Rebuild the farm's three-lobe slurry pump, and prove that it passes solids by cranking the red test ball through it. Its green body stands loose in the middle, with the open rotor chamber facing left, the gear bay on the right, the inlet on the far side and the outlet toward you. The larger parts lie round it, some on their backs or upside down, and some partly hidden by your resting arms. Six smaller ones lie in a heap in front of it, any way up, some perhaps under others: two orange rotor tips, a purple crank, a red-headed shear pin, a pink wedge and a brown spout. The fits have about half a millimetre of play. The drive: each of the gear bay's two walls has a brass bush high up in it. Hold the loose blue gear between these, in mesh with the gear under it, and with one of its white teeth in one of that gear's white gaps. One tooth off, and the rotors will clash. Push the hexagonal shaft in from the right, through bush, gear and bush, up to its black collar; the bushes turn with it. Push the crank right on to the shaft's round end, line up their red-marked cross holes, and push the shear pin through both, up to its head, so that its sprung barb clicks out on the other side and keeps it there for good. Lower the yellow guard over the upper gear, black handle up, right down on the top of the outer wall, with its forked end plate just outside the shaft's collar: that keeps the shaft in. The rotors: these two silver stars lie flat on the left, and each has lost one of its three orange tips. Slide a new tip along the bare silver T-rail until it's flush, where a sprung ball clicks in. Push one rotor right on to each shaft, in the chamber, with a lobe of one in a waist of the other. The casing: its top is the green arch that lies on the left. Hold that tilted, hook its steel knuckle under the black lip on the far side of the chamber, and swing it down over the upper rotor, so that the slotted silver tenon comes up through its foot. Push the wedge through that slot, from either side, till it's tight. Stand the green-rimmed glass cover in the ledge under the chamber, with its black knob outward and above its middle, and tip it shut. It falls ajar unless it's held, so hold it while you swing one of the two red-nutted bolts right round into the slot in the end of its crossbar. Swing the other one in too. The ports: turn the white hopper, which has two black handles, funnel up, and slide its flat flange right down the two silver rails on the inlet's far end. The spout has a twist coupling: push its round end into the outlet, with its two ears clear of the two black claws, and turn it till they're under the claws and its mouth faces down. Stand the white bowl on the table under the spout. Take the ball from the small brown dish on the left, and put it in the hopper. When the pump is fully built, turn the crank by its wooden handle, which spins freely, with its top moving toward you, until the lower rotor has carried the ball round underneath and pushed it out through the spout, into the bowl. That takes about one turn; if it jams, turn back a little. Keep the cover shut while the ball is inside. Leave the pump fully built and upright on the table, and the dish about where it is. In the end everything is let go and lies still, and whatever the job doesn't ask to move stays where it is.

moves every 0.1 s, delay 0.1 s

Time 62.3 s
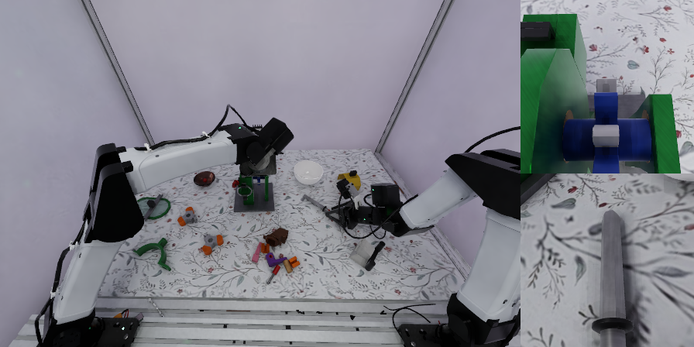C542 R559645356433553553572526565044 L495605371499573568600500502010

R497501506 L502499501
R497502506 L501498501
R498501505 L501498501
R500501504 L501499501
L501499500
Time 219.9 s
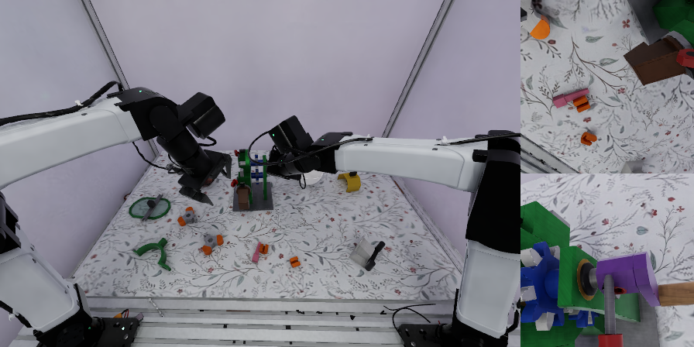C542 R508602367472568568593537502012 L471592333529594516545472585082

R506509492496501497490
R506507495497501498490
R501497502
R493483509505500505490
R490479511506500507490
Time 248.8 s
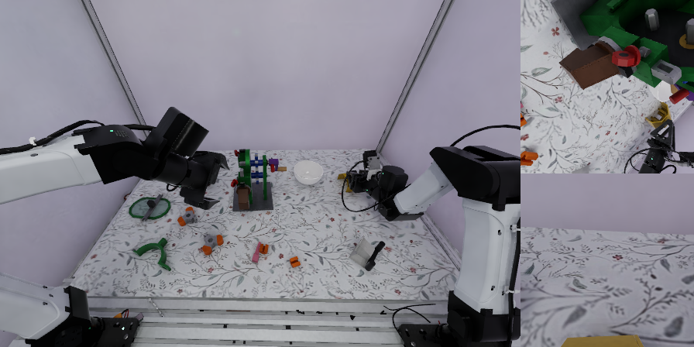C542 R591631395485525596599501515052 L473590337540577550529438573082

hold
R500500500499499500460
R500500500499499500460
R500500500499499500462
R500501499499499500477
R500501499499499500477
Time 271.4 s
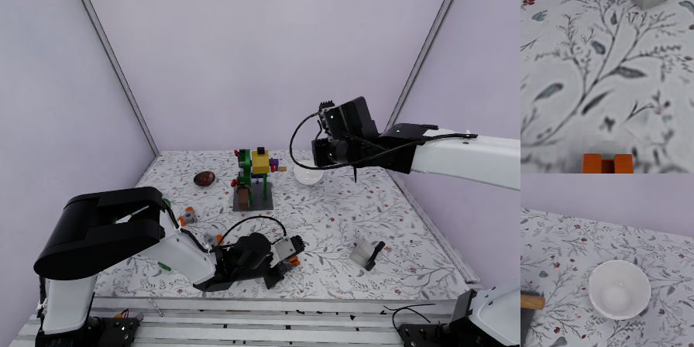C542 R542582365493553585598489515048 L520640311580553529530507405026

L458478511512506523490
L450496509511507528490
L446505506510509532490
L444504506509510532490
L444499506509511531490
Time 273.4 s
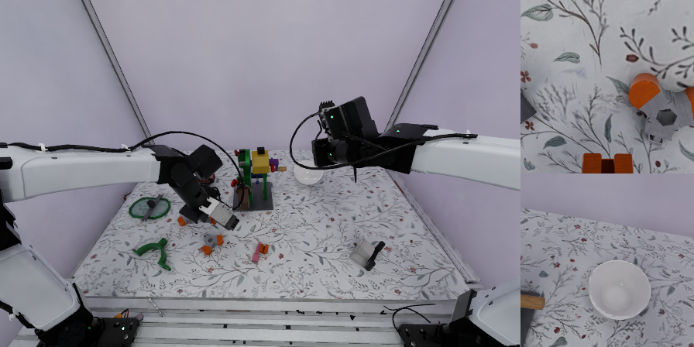C542 R542582365493553585598489515048 L459626335514599509444516419026

L474517491486515510490
L475515493487512509490
L482509488489509507490
L487508485490507505490
L490508483491505504490
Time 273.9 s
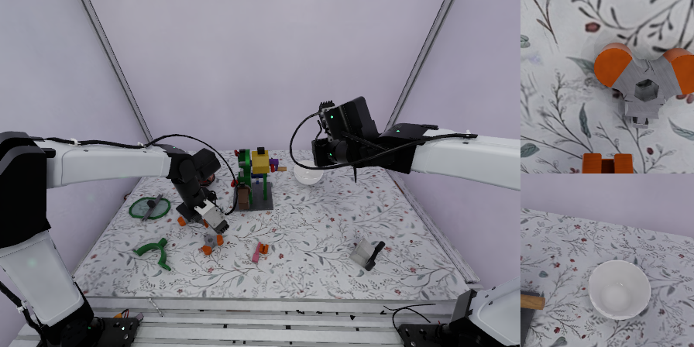C542 R542582365493553585598489515048 L454631337508600501434506425026

L490510484492504503490
L490512484492502504490
L490512484492502504490
L489514484492501504490
L489515483491501504490
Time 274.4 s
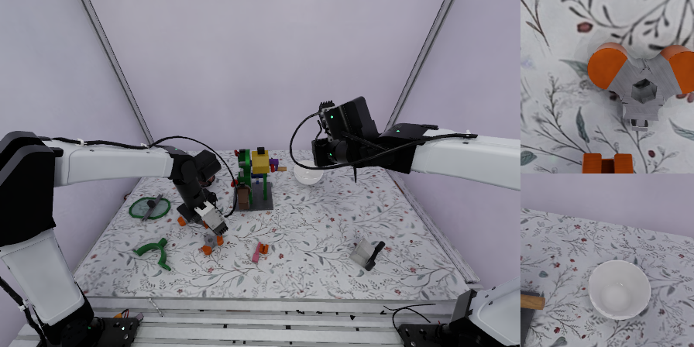C542 R542582365493553585598489515048 L454633338507600500431505427026

L489513483492501504490
L489511482492501504490
L489508481492501503490
L489507480492501504490
L489507480492500504490
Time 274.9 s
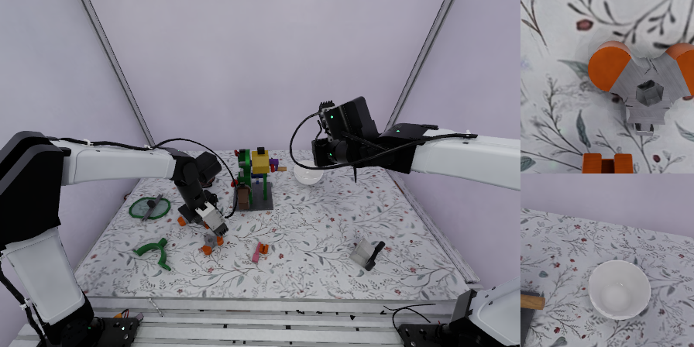C542 R542582365493553585598489515048 L454635338507600500431505428026

L489507480492500504490
L490505482492500503490
L493503486494500502490
L495500491496500502490
L497500495
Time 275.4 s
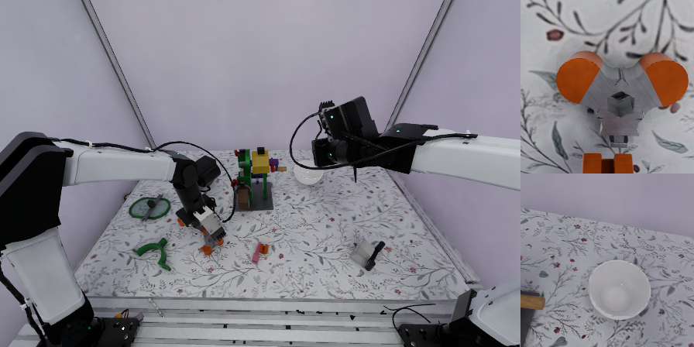C542 R542582365493553585598489515048 L452637335505600494431500428026

L498499498
hold
hold
L501499502
L501499502
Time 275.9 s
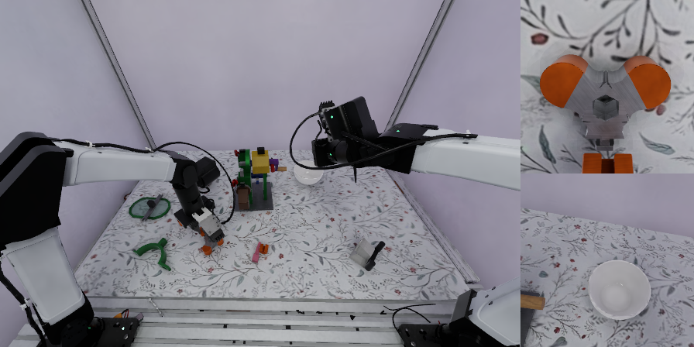C542 R542582365493553585598489515048 L451637333504600492431497428026

L501499502
L501499502
L501499502
L501499502
L501499502
L501501502
L501503503
L501503503
L501503503
L501503503
L501503503
L501503502
L500502502
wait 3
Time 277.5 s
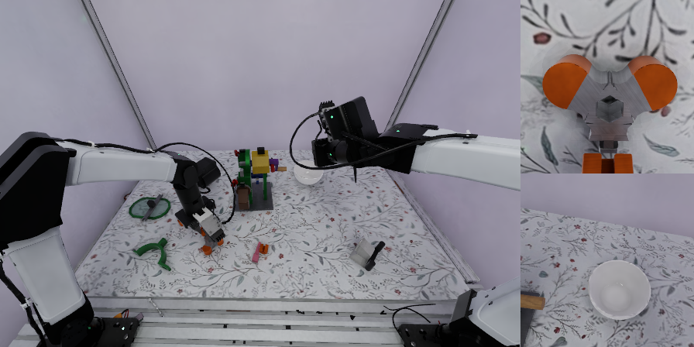C542 R542582365493553585598489515048 L451637334504600493431498428026

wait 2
L499503499
L499506500
L499508500
L498510499
L497511499
L497510500
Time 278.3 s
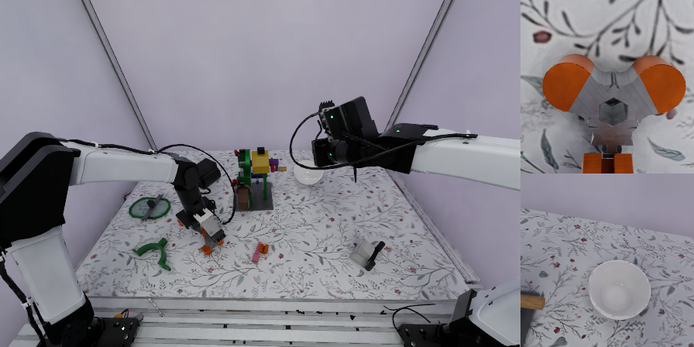C542 R542582365493553585598489515048 L451639334504600493431498428026

L498508499
L498507498
L499506497
L499506496
L499506496
L499506496
L499506496
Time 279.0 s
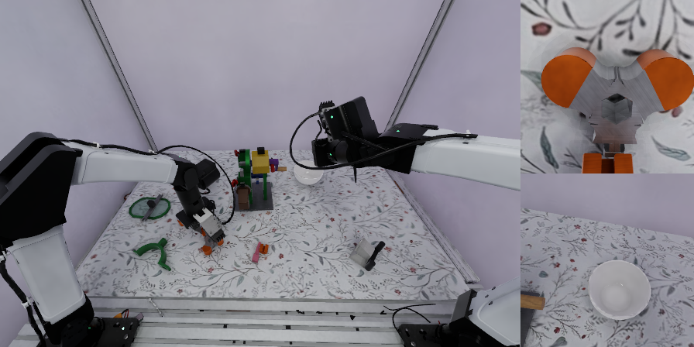C542 R542582365493553585598489515048 L451640335504600494431499428026

L499505496
L500505495
L500505495
L500504495
L500504495
L500504495
L500501496
L500498497499500501490
L500495498
L500492499500500500490
L501491497499500500490
L502490494498500501490
L502490494
L501490494
L502490497
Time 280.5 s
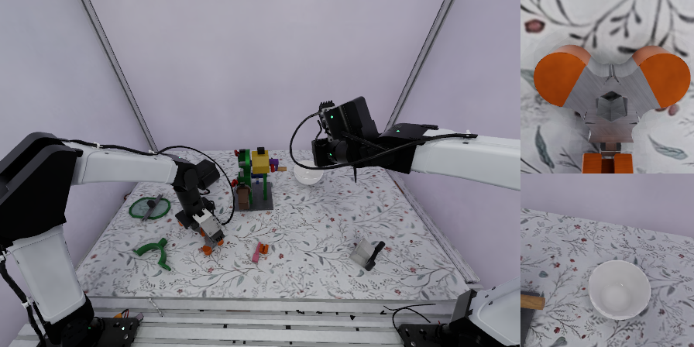C542 R542582365493553585598489515048 L450640335503600493431498428026

L503490499
L503490499
L504490500
L504491500
L504491501
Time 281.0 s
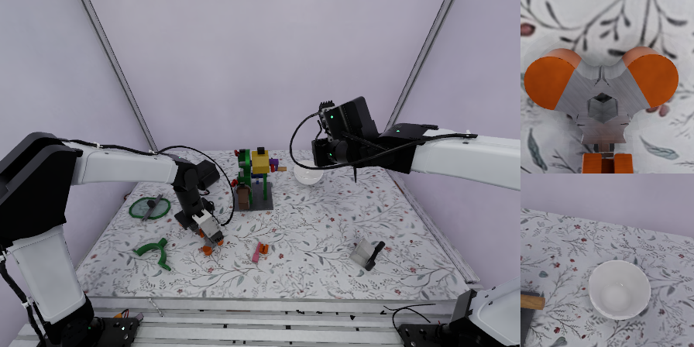C542 R542582365493553585598489515048 L450640334502600492431496428026

L503493502
L502495503
L502496503
L502496502
L501497502
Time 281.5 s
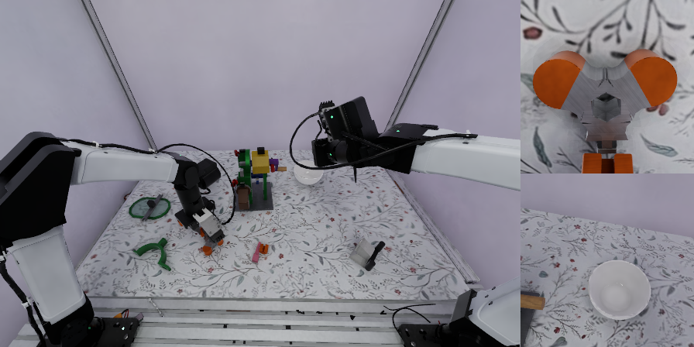C542 R542582365493553585598489515048 L450639334502600492431496428026

L501497502
L501497502
L501497502
L501497501
L501498501
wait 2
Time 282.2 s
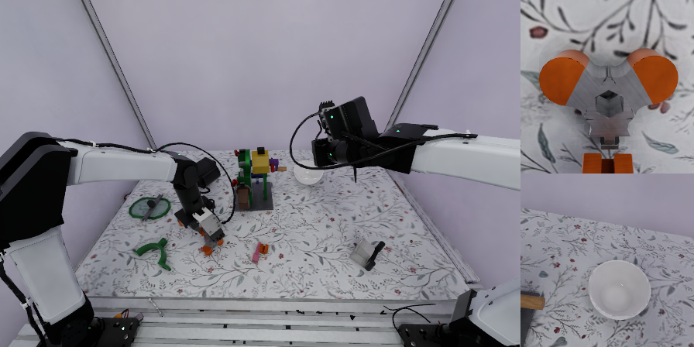C542 R542582365493553585598489515048 L450638334503600493431497427026

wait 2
L500504500
L501506499500498500490
L500509499
L499511498500497500490
L498513497
L496516496
L496514496
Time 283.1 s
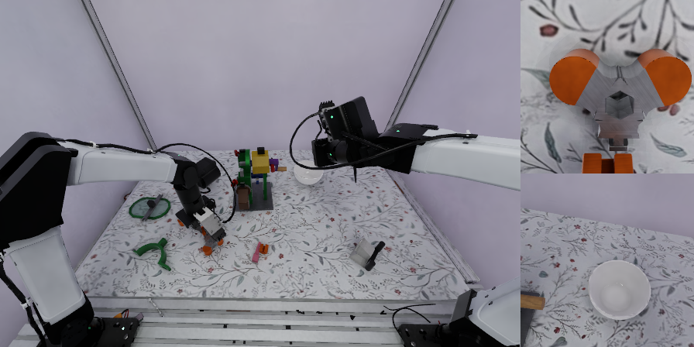C542 R542582365493553585598489515048 L451638335504600495432499426026

L496512495
L496511494497499502490
L495511494497499502490
L495511493497500502490
L495511493497500502490
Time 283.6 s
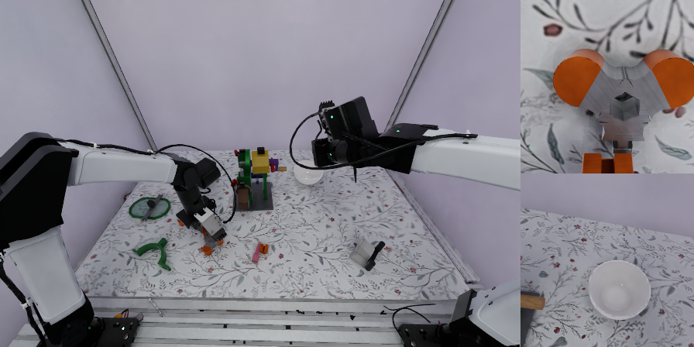C542 R542582365493553585598489515048 L451639335505600495433500426026

L496510494497500502490
L497508496
L498508496
L498507496
L498507496
L497507497
L497507497
L498507496
L498507496
L498507496
L497507497
L498504497
L499501498499500501490
L499497499
L500494500500500500490
L499493498499499501490
L499493495
L499493495
L498493496
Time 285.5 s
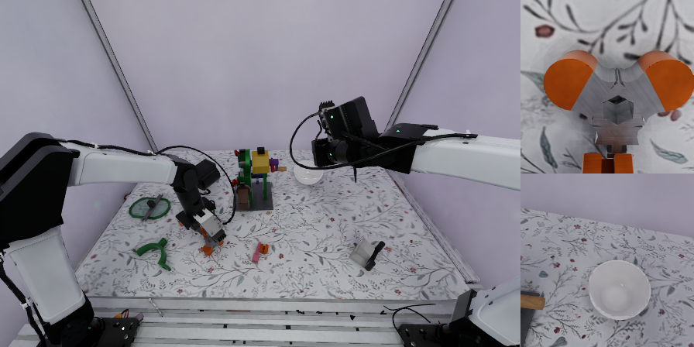C542 R542582365493553585598489515048 L451640335505600495433499426026

L498493496
L498493496
L498493496
L498493496
L499493497
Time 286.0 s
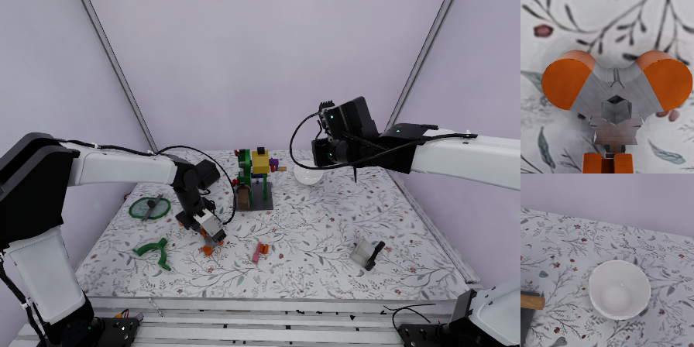C542 R542582365493553585598489515048 L450640334504600494434498425026

L500493499
L501493502
L502493503
L502494504
L503494504
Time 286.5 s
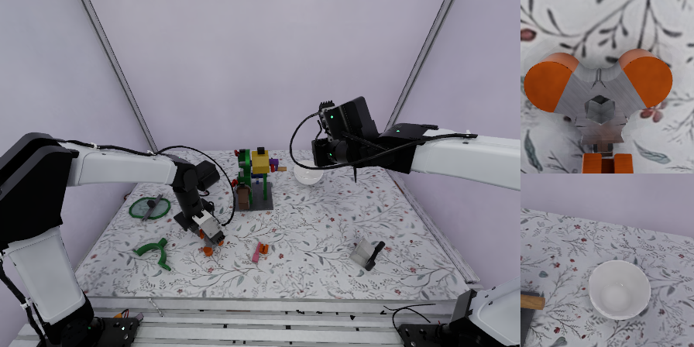C542 R542582365493553585598489515048 L450639333503600492434496425026

L502496504
L502498504
L502499504
L502500503
L502500503
L502500503
L502500504
L501500503
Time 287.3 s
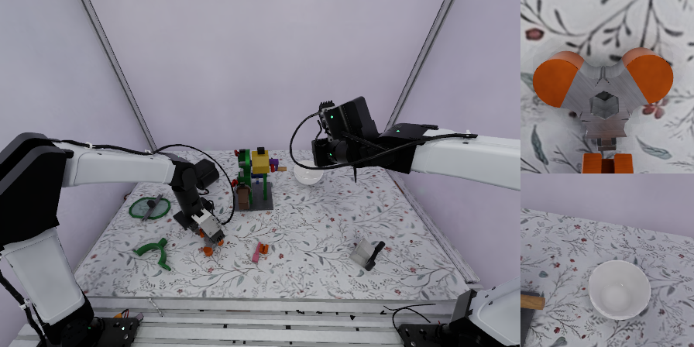C542 R542582365493553585598489515048 L450638333503600493434497425026

L501500502
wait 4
L500501499499497500490
L500501497499493500490
L500501497499494500490
L500501497499495500490
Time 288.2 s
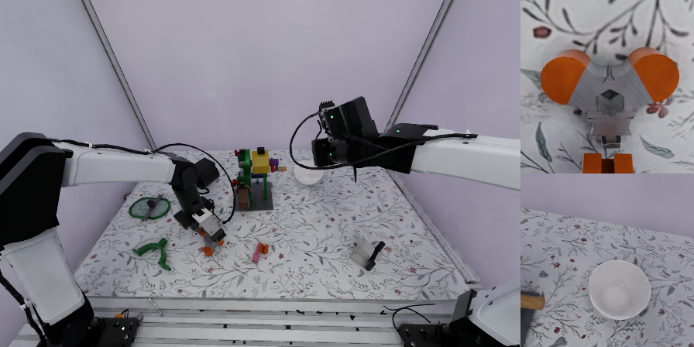C542 R542582365493553585598489515048 L450638333504600494436498423026

L500501497
L500501497
L500501497
L500501497
L500501497
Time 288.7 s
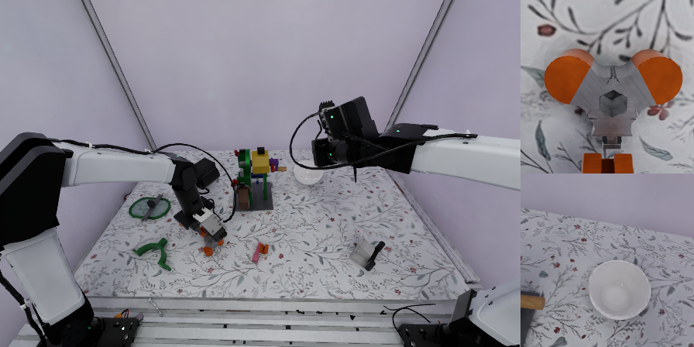C542 R542582365493553585598489515048 L450638333504600494438497422026

L500501498
L500501498
L500501498
L499501498
L499501498
L499501498
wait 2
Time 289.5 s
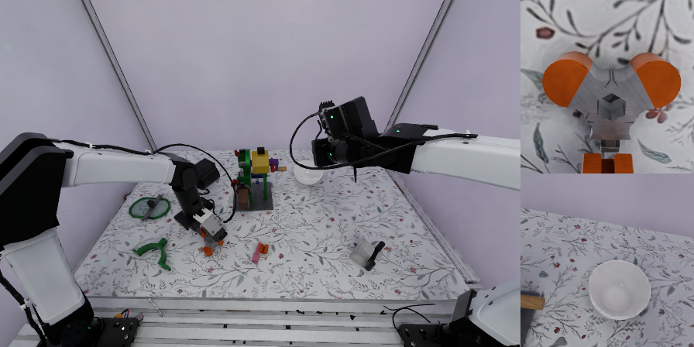C542 R542582365493553585598489515048 L451638333504600493438497421026

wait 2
L500502500
L500505500
L500507500
L500508501
L500509502
L499510502
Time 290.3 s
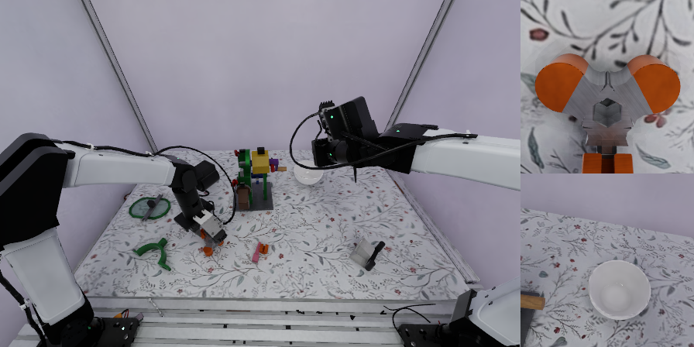C542 R542582365493553585598489515048 L450639333504600493438497421026

L499509502
L499509501
L499509500
L499509500
L499509500
L499509500
L499508500
L499507499
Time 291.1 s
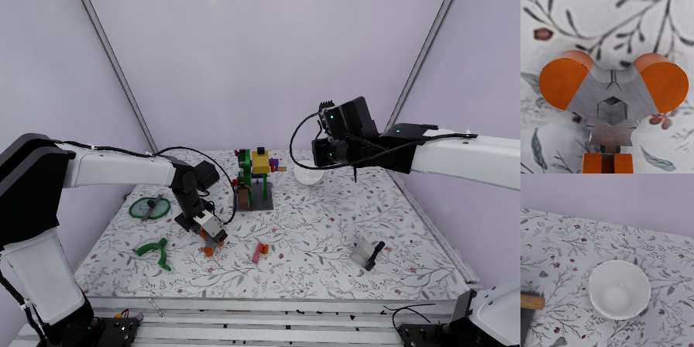C542 R542582365493553585598489515048 L450641333505600494438498421026

L500504500
L500503500
L500503500
L500503500
L500503500
L500503500
L500503500
L500503500
L500503500
L500503500
L500503500502502504490
L501503500505503508490
L500503500508503511490
L499503501510502513490
L499503501510500514490
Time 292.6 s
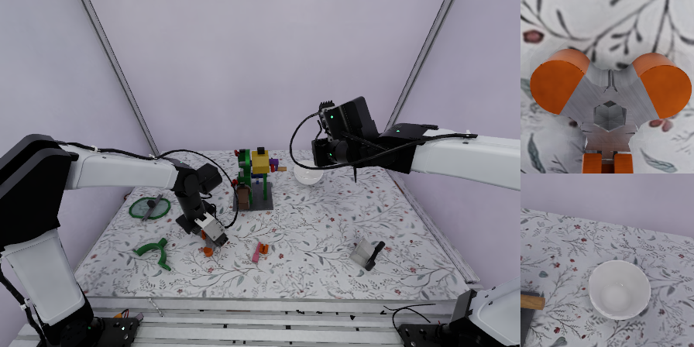C542 R542582365493553585598489515048 L451641333500600498436498423026

L499503501511498513490
L498503501511497513490
L498503501511497513490
L497503501511497513490
L497503501511497513490
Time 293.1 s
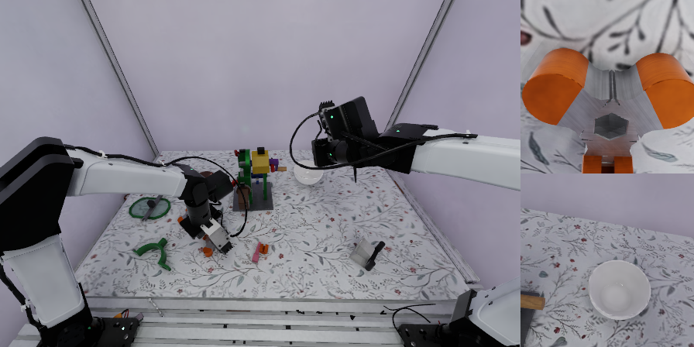C542 R542582365493553585598489515048 L452641332484598512435498424026

L497502501511497513490
L497502501511497513490
L497502501511496513490
L496502501511496513490
L496502501512496513490
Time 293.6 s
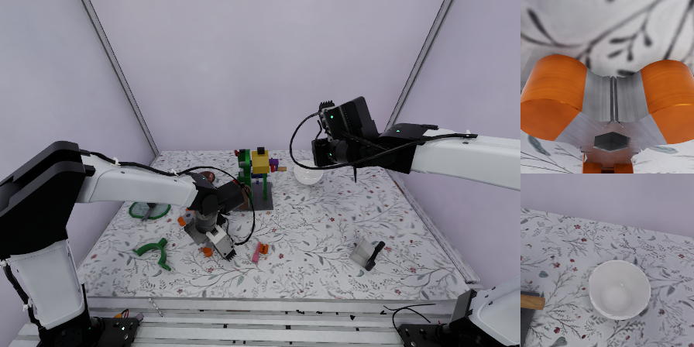C542 R542582365493553585598489515048 L452641332472593523435499424026

L496502501512497513490
L496505502509497510490
L497506503506497507490
L497501505504497503490
L498500505504498502490
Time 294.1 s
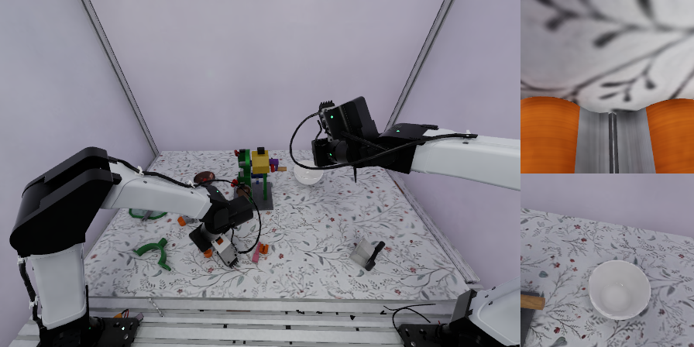C542 R542582365493553585598489515048 L452644331462587530435498424026

L499503505504498501490
L499506504503498502490
L498509504503498502490
L498512504503498502490
L498513504503498501490
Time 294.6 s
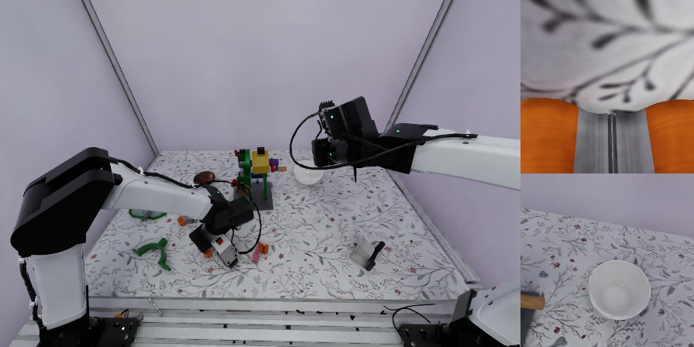C542 R542582365493553585598489515048 L452644331461587531435498424026

L498513504502497501490
L498512504502497501490
L498512504502497500490
L498512504502497500490
L498512504502497500490
L498512504502497500490
L498512504502497500490
L498512504502497500490
L498512504502497500490
L498512504502497500490
L498512504502497500490
L498512504502497500490
L498512504502497500490
L498514504502497500490
L498515504502497500490
L498515504502497500490
L498515504502497500490
L498515504502497500490
L498515504502497500490
L498515504502497500490
L498515504502497500490
L498515504502497500490
L498515504502497500490
L498515504502497500490
L498515504502497500490
L498515504502497500490
L498515504502497500490
L498515504502497500490
L498515503502497500490
L499515502502497500490
L499515504502497500490
L500515505502497500490
L499515505502497500490
L498515506502497500490
L497515506502497500490
L496515505502497500490
L496515504502497500490
L497515503502497500490
L497515503502497500490
L498515504502497500490
L498515504502497500490
L498515504502497500490
L498515504502497500490
L498515504502497500490
L498515504502497500490
L498515504502497500490
L498515504502497500490
L498515504502497500490
L498515504502497500490
L498515504502497500490
L498515504502497500490
L498515504502497500490
L498515504502497500490
L498511503502498500526
L499507502501499500526
